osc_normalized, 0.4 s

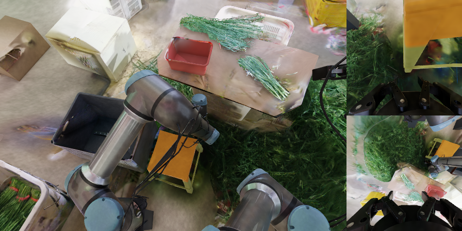R 371 -357 423, 49 0 -87, -2 100 -2, 88. L 444 -12 -282, -35 -4 -94, 25 96 -13, 65. Camera -2 3 935, 44 12 -89, 5 -99 -11

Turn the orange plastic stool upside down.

[0.000, 0.000, 0.000, 0.000, 0.000, 0.000, -1.00, -0.117, 0.028, -0.178, 0.050, 0.190, -0.026, -0.49]
